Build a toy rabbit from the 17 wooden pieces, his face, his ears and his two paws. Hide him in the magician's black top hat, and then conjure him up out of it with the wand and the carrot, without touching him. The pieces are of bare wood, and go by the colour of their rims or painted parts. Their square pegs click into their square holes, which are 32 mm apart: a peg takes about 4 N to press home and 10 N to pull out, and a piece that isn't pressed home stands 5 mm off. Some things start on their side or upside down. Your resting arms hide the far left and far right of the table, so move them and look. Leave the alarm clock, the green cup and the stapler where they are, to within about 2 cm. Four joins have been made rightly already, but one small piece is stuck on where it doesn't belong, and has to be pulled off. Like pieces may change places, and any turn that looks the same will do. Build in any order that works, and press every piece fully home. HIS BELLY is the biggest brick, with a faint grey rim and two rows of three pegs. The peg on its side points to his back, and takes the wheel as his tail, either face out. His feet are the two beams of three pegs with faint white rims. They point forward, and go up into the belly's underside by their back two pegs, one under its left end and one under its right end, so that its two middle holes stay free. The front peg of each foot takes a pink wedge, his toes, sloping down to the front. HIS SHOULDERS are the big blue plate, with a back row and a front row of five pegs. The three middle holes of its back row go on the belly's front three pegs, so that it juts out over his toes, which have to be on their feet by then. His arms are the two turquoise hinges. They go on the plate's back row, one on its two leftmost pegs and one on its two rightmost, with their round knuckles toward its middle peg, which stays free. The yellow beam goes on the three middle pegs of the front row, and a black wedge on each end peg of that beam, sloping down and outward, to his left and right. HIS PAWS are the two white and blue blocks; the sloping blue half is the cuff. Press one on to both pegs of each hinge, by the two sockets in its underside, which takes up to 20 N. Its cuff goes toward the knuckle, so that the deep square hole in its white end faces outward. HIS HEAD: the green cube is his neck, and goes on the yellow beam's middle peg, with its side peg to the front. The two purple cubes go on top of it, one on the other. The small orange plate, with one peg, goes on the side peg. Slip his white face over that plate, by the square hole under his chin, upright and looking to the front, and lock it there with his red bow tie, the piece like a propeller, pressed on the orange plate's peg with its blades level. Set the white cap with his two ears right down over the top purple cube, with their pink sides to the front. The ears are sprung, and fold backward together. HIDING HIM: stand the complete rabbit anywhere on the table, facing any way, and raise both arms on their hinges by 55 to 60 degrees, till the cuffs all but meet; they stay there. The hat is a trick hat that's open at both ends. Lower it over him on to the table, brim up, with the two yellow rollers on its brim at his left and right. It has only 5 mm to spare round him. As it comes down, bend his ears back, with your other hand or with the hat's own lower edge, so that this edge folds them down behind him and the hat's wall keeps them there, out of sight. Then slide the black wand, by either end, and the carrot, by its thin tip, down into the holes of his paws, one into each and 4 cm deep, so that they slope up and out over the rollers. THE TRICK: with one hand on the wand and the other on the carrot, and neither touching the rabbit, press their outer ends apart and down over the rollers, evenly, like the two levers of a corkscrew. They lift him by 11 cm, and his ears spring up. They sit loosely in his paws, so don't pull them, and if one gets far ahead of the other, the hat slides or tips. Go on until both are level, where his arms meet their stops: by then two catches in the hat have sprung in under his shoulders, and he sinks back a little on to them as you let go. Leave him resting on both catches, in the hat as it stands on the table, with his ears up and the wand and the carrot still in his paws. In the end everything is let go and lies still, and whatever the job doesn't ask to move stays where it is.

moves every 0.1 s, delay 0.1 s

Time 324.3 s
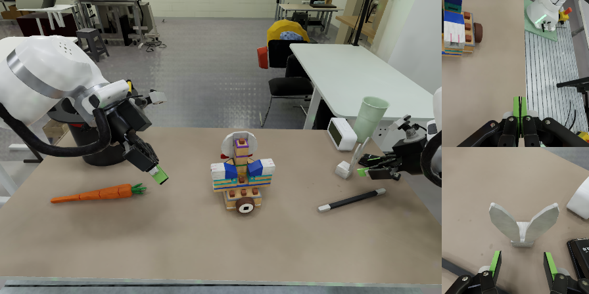C538 R607625383455571554577500564057e612503266 L469597343568562460500445416000e407504264

L503513516510496484500
L503514515511495485500
L503515515513494486500
L503514515513493487500
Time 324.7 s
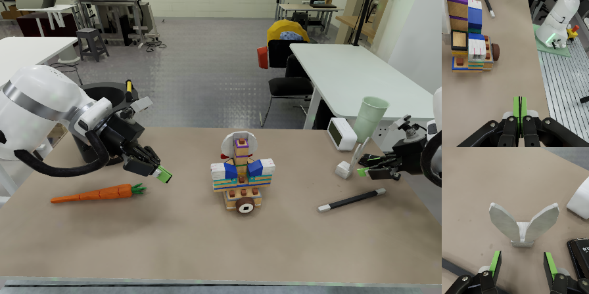C538 R607625383455571554577500564057e612503266 L470603349582551474496461408000e405504268

L504512515513493487500
L503514516513493489500
L503514516514492490500
L504512515514492492500
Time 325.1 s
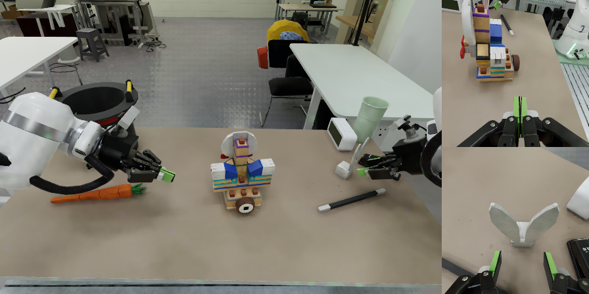C538 R607625383455571554577500564057e612503266 L471609356592539492500480402000e404504271

L504511513512492493500
L503508510509494495500
L505506507506495496500
L507503505505497497500
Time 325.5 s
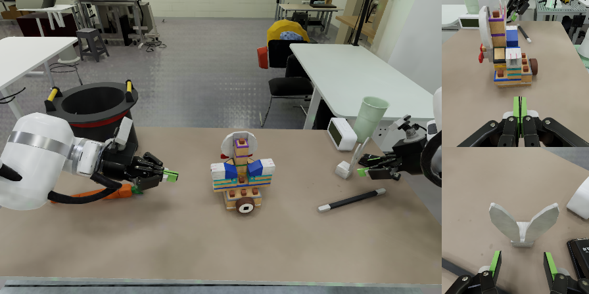C538 R607625383455571554577500564057e612503266 L472612360595532505508492401000e403504274

L508503504504497498500
L507504504503497498500
L506504503504497498500
L507503503504498498500
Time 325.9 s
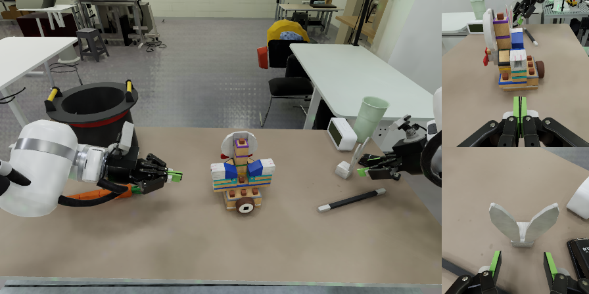C538 R607625383455571554577500564057e612503266 L475614361595528511512498401000e403505276

L505502503503498499500
L502501502
hold
hold
